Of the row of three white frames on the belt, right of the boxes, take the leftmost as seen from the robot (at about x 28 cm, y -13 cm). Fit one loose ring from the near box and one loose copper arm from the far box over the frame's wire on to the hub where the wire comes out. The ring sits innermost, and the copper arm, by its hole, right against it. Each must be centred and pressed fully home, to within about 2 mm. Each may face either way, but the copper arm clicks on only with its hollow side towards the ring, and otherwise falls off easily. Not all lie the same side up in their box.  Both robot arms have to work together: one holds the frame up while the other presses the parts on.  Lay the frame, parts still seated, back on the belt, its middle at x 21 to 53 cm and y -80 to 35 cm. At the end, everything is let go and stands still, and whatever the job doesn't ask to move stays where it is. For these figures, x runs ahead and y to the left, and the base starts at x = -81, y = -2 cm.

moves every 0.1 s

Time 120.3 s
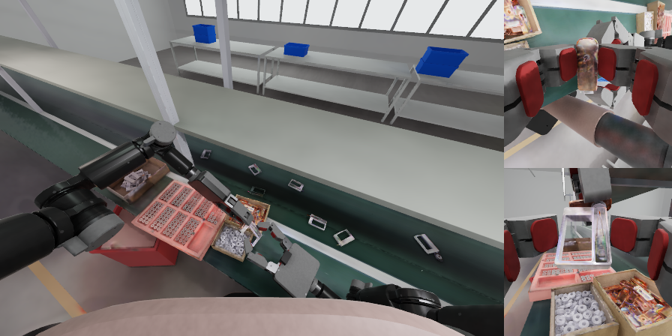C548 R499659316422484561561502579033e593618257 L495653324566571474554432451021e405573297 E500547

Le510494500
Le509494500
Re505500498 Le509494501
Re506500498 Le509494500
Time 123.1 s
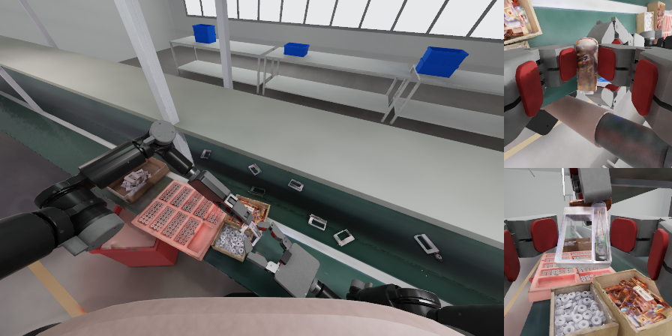C548 R499659317422484561561502579033e593618257 L495653325566571474554432451021e405573297 E500547

Le509494500
Le509494500
Re505500499 Le509494501
Re506500498 Le509494500
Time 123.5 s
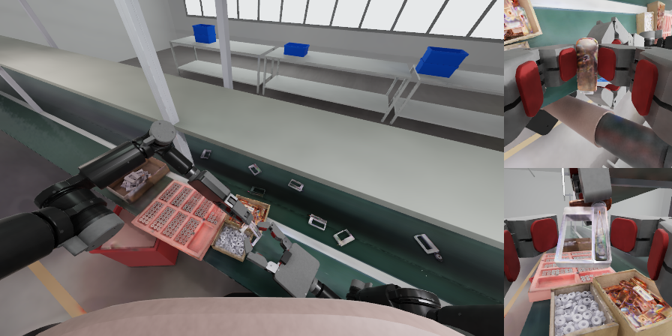C548 R499659317422484561561502579033e593618257 L495653325566571474554432451021e405573297 E500547

Le509494500
Le509494500
Re505500498 Le509494500
Re506500498 Le509494501
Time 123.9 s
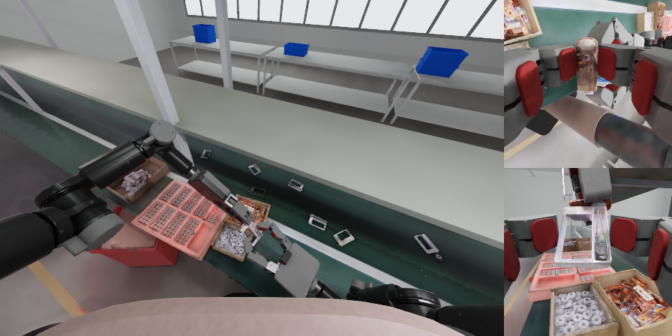C548 R499659316422484561561502579033e593618257 L495653325566571474554432451021e405573297 E500547

Le509494500
Le510494500
Re506500498 Le509494500
Re506500498 Le509494501
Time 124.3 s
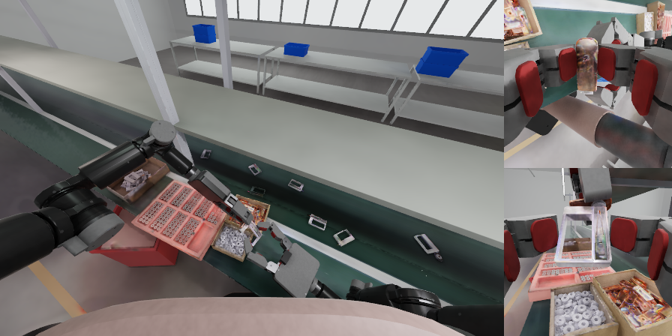C548 R499659317422484561561502579033e593619257 L495653325566571474554432451021e405573297 E500547

Le509494500
Le509494500
Re505500498 Le509494501
Re506500498 Le509494501
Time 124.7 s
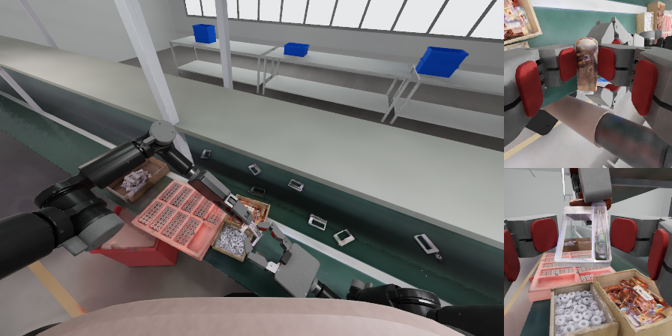C548 R499659316422484561561502579033e593618257 L495653325566571474554432451021e405573297 E500547

Le509494500
Le510494500
Re505500499 Le509494500
Re506500498 Le509494501
